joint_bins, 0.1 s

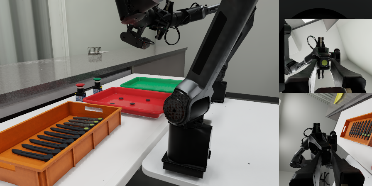R joints 20 67 -46 92 59 -34, 193 -19 325, 17 98 -11, 37 -17 -91, 20. L joints -21 71 -44 -91 61 -53, 191 5 325, 8 -98 -16, 93 2 37, 31. Camera -89 745 293, 39 -88 -27, -91 -41 0

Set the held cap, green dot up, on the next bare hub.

128 128 128 128 128 128 38 128 128 128 128 128 128 82
